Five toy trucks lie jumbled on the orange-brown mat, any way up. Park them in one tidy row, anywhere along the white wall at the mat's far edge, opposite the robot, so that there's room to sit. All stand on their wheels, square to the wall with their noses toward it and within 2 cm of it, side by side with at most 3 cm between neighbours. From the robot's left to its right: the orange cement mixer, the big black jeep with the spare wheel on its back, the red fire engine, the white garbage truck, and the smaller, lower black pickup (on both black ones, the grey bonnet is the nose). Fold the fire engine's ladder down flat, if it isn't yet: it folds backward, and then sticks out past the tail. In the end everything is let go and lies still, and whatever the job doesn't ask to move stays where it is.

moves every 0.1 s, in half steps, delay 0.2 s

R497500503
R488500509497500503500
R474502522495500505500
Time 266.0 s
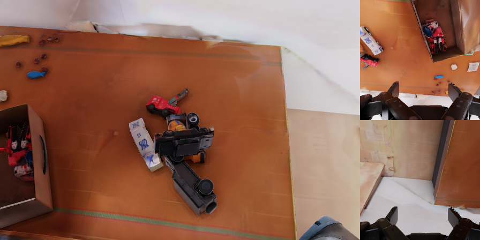C559 R609613344501587548400499503088 L388617348502590544400500504087

R458502534492498508500
R442504544490498510500
R426506552486498511500
R407510560482498510500
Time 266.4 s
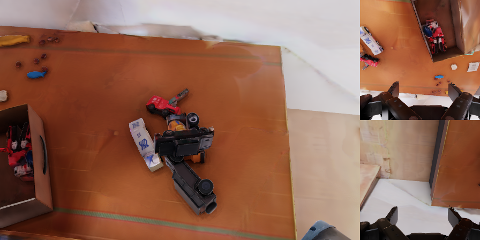C559 R603614348497589545400496503088 L388617348502590544400500504087

R390514566481498506500
R369520566480498504500
R352526564482500502500
R335532558482500500500
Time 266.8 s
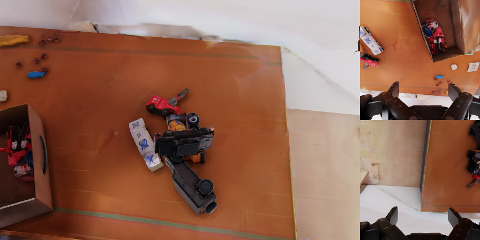C559 R586616359492593535401490503088 L388617348502590544400500504087

R320536549483500498500
R309542535485498495500
R302544520488498494500
R302548504490500492500
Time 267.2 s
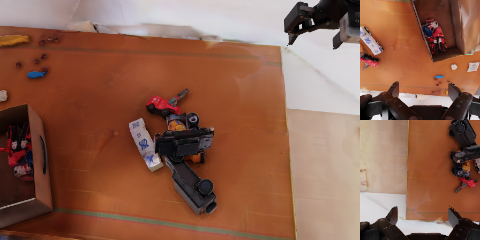C559 R555622369492597524400491503088 L388617348502590544400500504087

R309546490494500491500
R323546480496500491500
R342542472498498492500
R370536470
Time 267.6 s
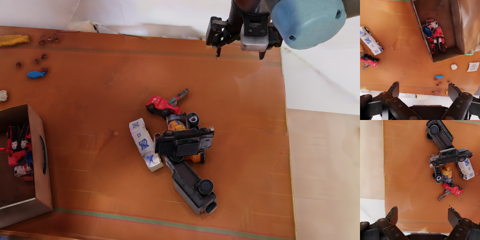C559 R520631369497598518400496503088 L388617348502590544400500504087

R402526473499500496500
R441516485
R474506494
R494502499
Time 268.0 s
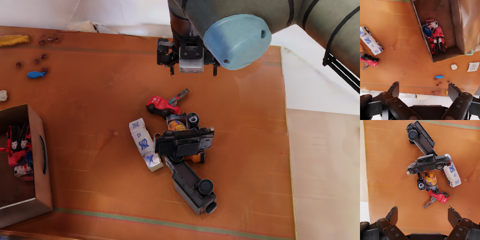C559 R498637364500599517400499503088 L388617348502590544400500504087

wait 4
R500504500
R502512498498510502500
R503524493493520504500
R505536487489532507500
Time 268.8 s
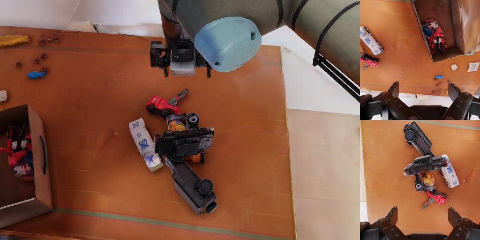C559 R495638363500599517400500504088 L388617348502590544400500504087

R507548484486542509500
R508556482482550510500
R510558479480558511500
R511564475477562509500
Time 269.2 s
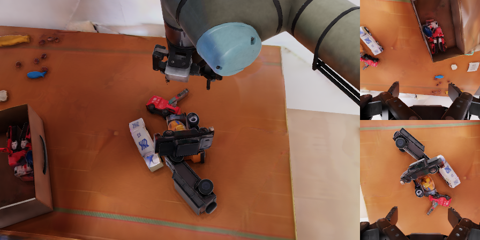C559 R496644361498599511403496525088 L388617348502590544400500504087

R510564473477566507500
R508562474475566508500
R510560471473568506500
R509558469474566504500
